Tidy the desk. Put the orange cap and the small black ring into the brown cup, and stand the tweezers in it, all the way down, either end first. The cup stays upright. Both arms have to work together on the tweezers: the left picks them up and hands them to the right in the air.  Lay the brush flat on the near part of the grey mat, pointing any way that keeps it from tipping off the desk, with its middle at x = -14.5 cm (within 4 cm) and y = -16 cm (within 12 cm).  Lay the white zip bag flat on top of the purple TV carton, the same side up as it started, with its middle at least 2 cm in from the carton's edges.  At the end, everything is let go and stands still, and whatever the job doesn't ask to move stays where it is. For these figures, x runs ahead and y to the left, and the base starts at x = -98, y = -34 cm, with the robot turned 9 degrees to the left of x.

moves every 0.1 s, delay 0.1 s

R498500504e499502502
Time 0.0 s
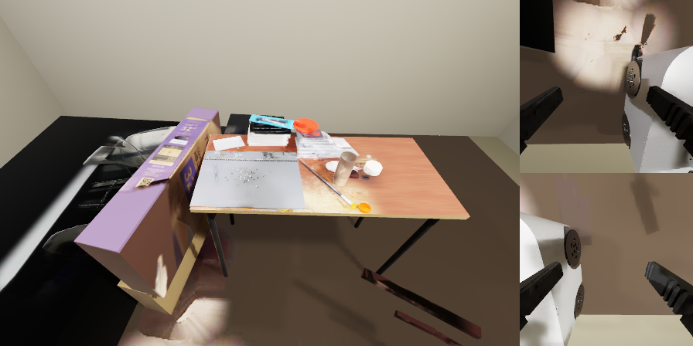C546 R604738212500599511600499502082e606613135 L394737216502599514600498501082e387612137

R496496519500497499500e496508510 L502499502
R490493534500494500500e491515519 L501499502
R483490549500493500500e485521528
R478485562501492500500e481525538
R473477572501490500500e477526546
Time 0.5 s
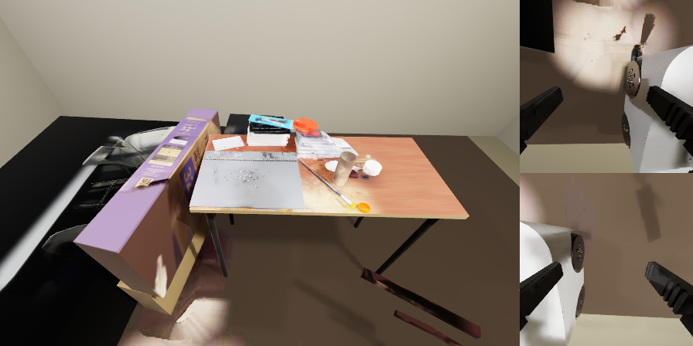C546 R597736225499600509600500509082e601619144 L394737216502599514600498501082e387612137

R471468580500488499500e473527556
R468457587500487499500e469524565
R467446590501488499500e467520571
R466434589501488499500e466513576
R466423584501487499500e466505579
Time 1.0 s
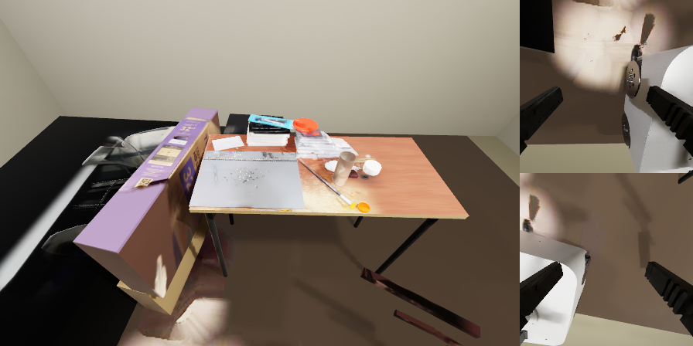C546 R580715266498600507595500531082e586630175 L394737216502599514600498501082e387612137

R467414578501487499500e465497580
R469407569501488499500e465488579
R470402558501489500500e467481576
R471400547501490500500e469474570
R473402535501490500500e471470563
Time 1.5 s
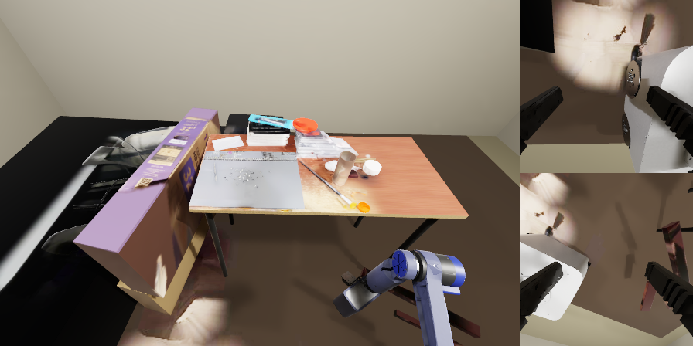C546 R562670301496600506585500552082e568626214 L394737216502599514600498501082e387612137

R476407524501491500500e473467554
R479415515501493500500e476467546
R482426508502494501500e481470537
R487441504502495501500e485474528
R492457501501496501500e489480520
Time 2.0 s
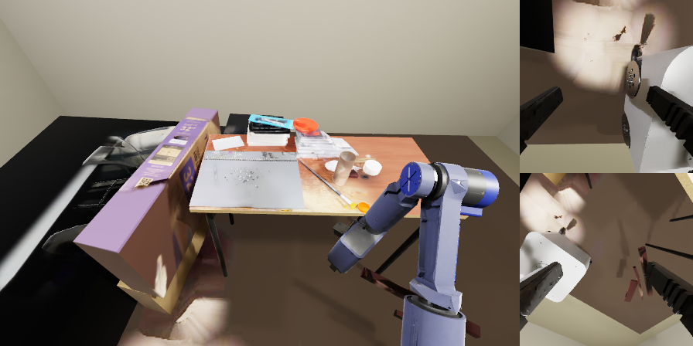C546 R549627310495600506577500564082e556610239 L394737217502599514600498501082e387612137

R496474500e494488512
R500489501e499495506
R503497500
R503499500
R503499501
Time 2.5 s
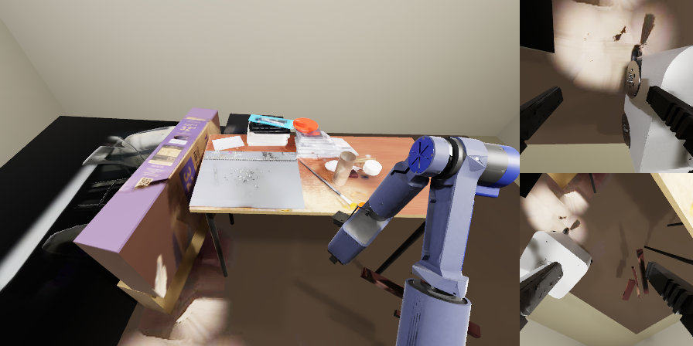C546 R547618310493600506575501566082e553605243 L394737217502599514600498501082e387612137

R503498501
R503498501
R502499500
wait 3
L502500504e501502502
L509499515500499499500e503508510
L518497530499499497500e505515520
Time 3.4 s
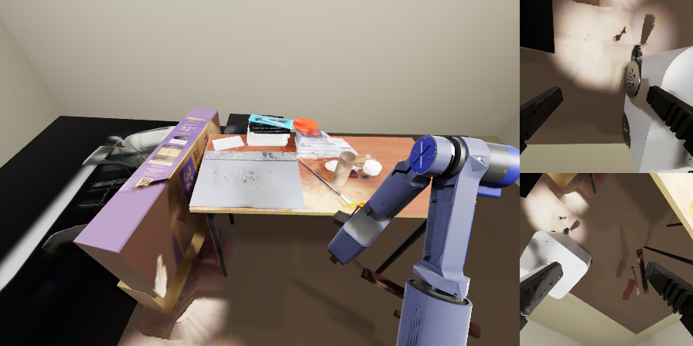C546 R547617310493600506575501567082e553605243 L394737218502599513600498501082e387613139

L527494546499499496500e508522532
L534489561499500496500e511527543
L541481571498501495500e513529553
L547472579498502494500e515528562
L551461584499503494500e516525570
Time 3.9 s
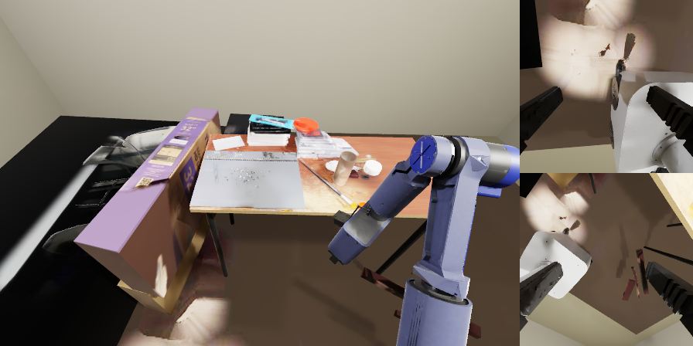C546 R547617310493600506575501566082e553605243 L411731246510599509599490501082e393624160

L553449586499505494500e517520578
L553437584498508495500e518513584
L551425580498510496500e519505588
L547417573499511498500e519496588
L541411564500512500500e519487586
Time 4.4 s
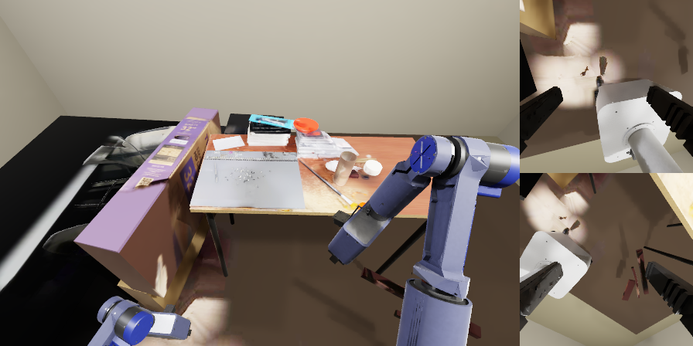C546 R547617310493600506575501567082e553605243 L439700287519598502598481489082e402631201

L534407553500513502500e519479582
L527406543501513504500e518473577
L521408534501513506500e517468570
L514414525501512508500e516465562
L509422518502510508500e514465552
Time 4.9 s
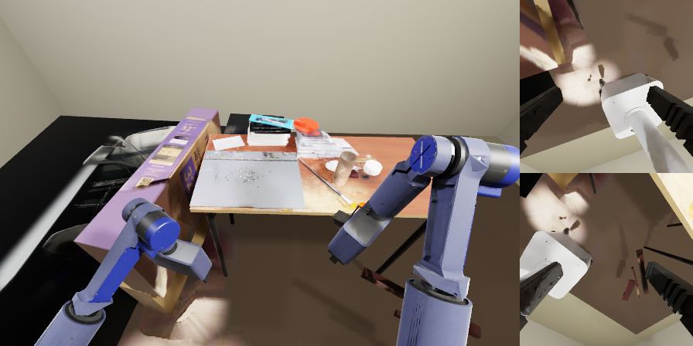C546 R547617310493600506575501566082e553605243 L455648311510599498593489464082e413618242

L505433511502509507500e511468541
L502445507502507507500e509472532
L500460504502505505500e507478523
L500476503501502503500e504487513
L500491501e502495505
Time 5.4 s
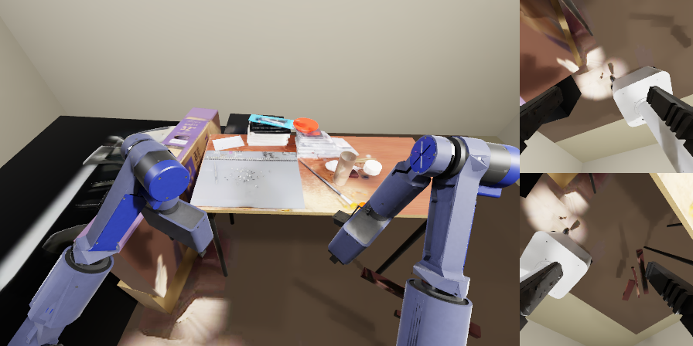C546 R547617310493600506575501567082e553605243 L456623314500600500589500454082e417606258

hold
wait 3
B505501499
B510501499
B514502498
B518503498
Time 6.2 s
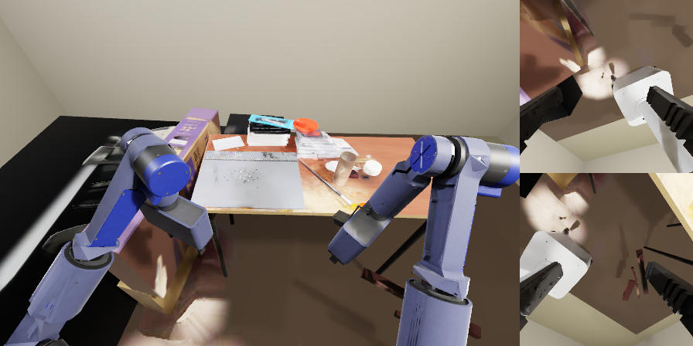C546 R547617311493600506575501567082e553605244 L456623315500600500589500454082e418604260

B518504497
B519504497
B519504497
B519504497
B519504497
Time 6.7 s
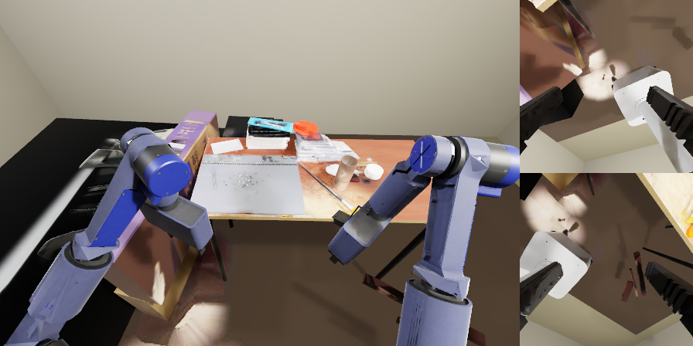C546 R552622311493600507575501566082e557610244 L461627315500600500588500453082e422609261

B518504497
B518504497
B518504497
B518505496
B518505496
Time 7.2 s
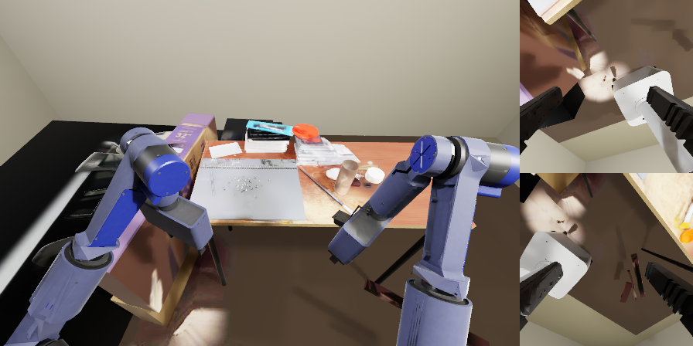C546 R546621308493600507575501566082e551609242 L455626313500600500588500453082e416608259

B518505497
B519504497
B519504497
B519504497
B519504497
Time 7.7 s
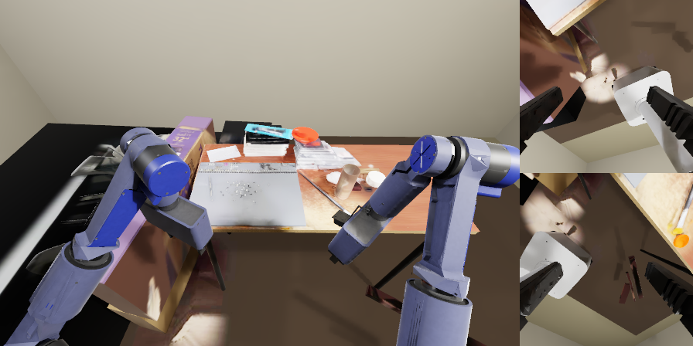C545 R548620309493600506574501567082e554608242 L457625313500600500589500455082e419607257

B518504497
B518504497
B518504496
B518504496
B518504497
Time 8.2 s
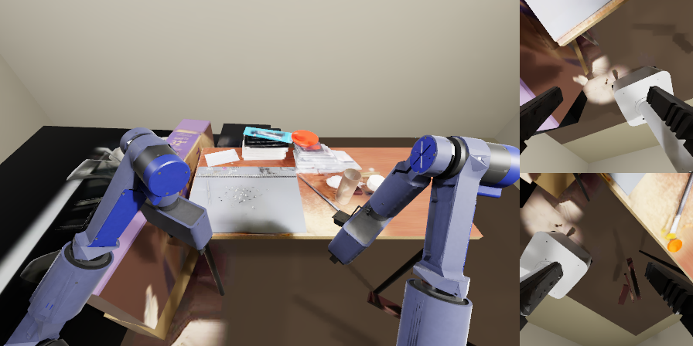C545 R546618309493600507575501566082e551606242 L455623314500600500588500453082e416605259

B519504497
B519504497
B519505497
B519505497
B518505497
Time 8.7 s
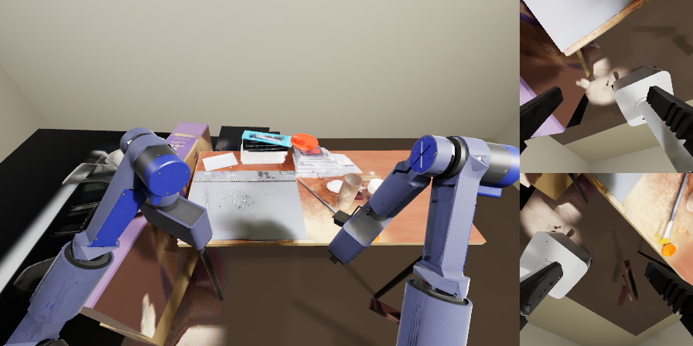C545 R548618310493600507575501566082e553606243 L457623315500600500588500453082e419605261

B518504497
B518504497
B518504497
B518504496
B518504496
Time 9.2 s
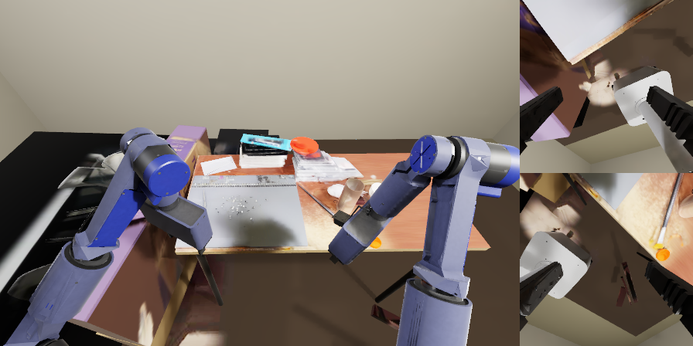C546 R549620308494600507576501565082e553608242 L458625315500600500588500452082e419607261

B519504497
B519504497
B519504497
B519504497
B518504497
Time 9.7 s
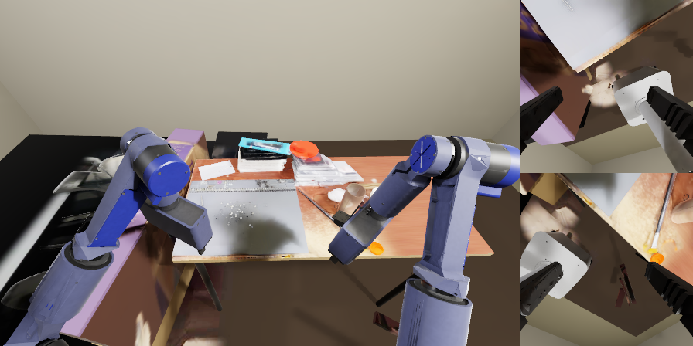C546 R550620309493600506575501566082e555608242 L459625313500600500589500454082e421607259

B518504497
B518505497
B518505497
B518505497
B518504497
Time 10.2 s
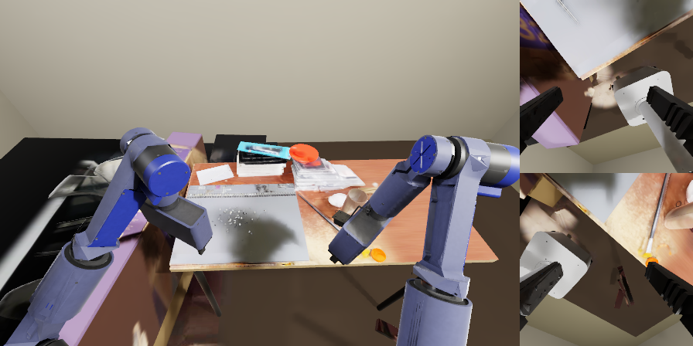C546 R549615311493600507575501566082e554603244 L458620316500600500588500453082e419602262

B519504496
B519504496
B519504497
B519504497
B518504497
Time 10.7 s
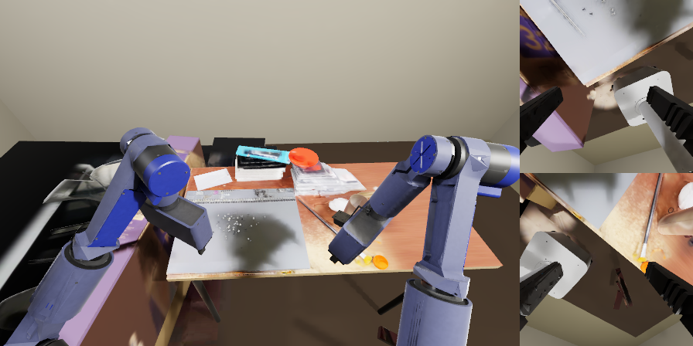C546 R549619308493600507575501566082e554607241 L458625313500600500589500454082e419606258

B518504497
B518504497
B518504497
B518504497
B518505497
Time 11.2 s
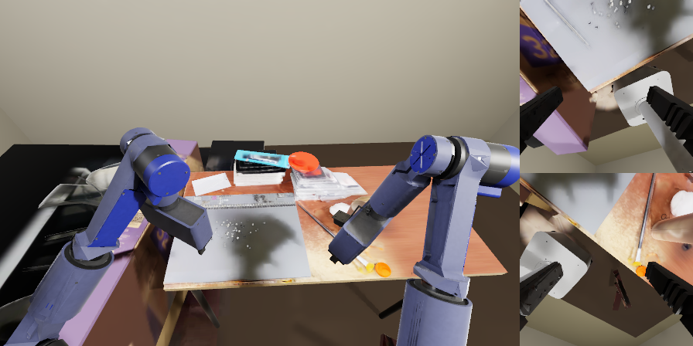C546 R550621307493600507575501566082e555609240 L460627312500600500588500453082e421608257

B518505497
B519505496
B519504497
B519504497
B518504497
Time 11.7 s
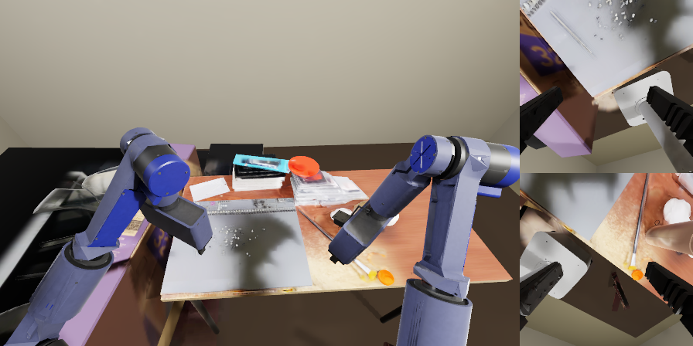C546 R545620308493600506574501567082e552608241 L455625311500600500589500455082e417607256

B518504497
B518504497
B518504497
B519504496
B519504496
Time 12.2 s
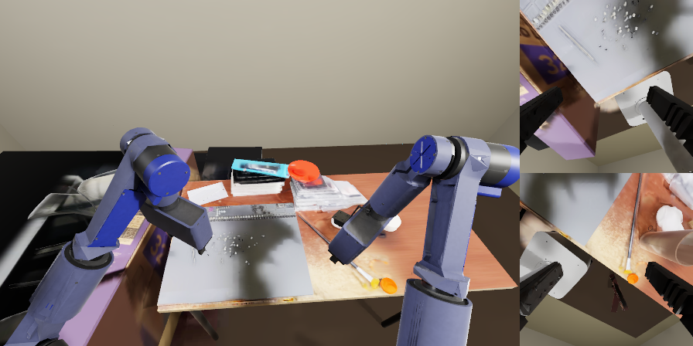C546 R550619308493600507575501566082e554607241 L459624313500600500588500453082e420606258

B519504497
B518505497
B518505497
B518505497
B518504497
